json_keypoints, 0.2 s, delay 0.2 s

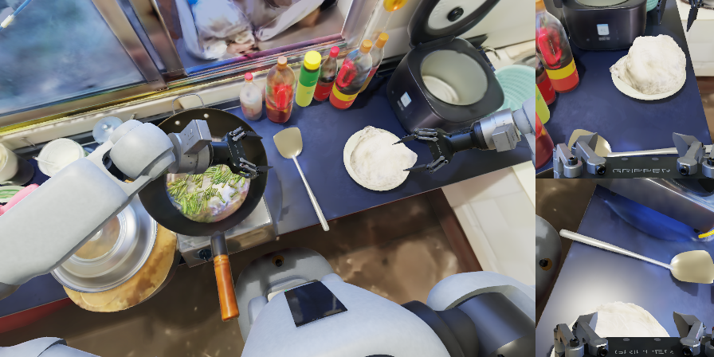R 326 -387 217, 18 61 -77, 91 20 37, 79. L 411 -17 298, 8 -76 -64, -100 -6 -5, 81. Camera 175 46 886, 28 -8 -96, -27 -96 0
{"right": {"points": [304.1, -460.9, 309.2, 280.8, -396.8, 198.7, 371.0, -377.4, 235.6]}, "left": {"points": [402.2, 74.7, 374.8, 361.2, -19.8, 295.5, 461.4, -14.0, 300.4]}}

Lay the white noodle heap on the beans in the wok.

{"right": {"points": [287.7, -495.2, 303.2, 267.1, -423.1, 197.1, 361.5, -418.0, 229.1]}, "left": {"points": [406.2, 20.3, 370.0, 361.6, -70.6, 288.5, 461.1, -71.1, 295.7]}}
